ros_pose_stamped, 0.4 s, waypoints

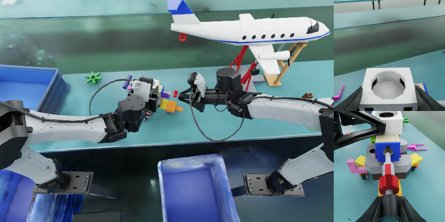R 300 -56 152, 27 89 -38, 96 -29 -2, 20. L 319 67 184, 95 -26 -18, -27 -96 0, 48. Camera -85 -3 714, 49 1 -87, 1 -100 -1
right_pose: {position: {x: 0.2999, y: -0.0561, z: 0.1519}, orientation: {x: -0.670, y: -0.488, z: -0.445, w: 0.339}}
right_gripper: {position: 0.0197}
left_pose: {position: {x: 0.3193, y: 0.0674, z: 0.1836}, orientation: {x: 0.761, y: -0.106, z: 0.634, w: 0.085}}
left_gripper: {position: 0.0480}

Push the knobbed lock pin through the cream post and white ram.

right_pose: {position: {x: 0.3042, y: -0.0503, z: 0.1492}, orientation: {x: -0.671, y: -0.488, z: -0.444, w: 0.338}}
right_gripper: {position: 0.0085}
left_gripper: {position: 0.0459}
